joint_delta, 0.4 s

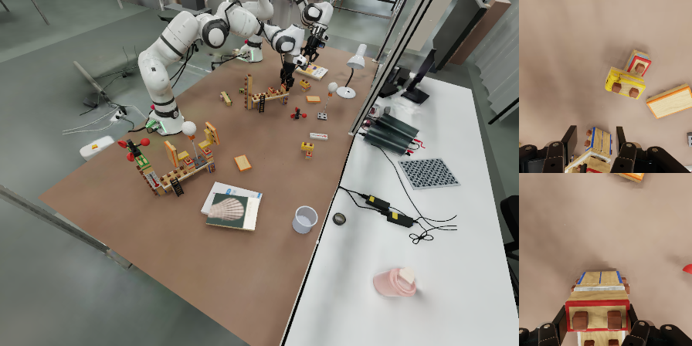R joints 54 51 -5 -65 4 111 -1, 470 58 110, -2 -5 -100, 78 -63 1, 64. L joints -55 11 40 -126 -47 127 -68, 504 302 171, -6 -48 -87, 100 -7 -3, 47. Camera 865 -1173 860, -23 55 -80, 89 46 6

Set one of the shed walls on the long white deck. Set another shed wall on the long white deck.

R499500501491502510499460 L500500500500500499500499
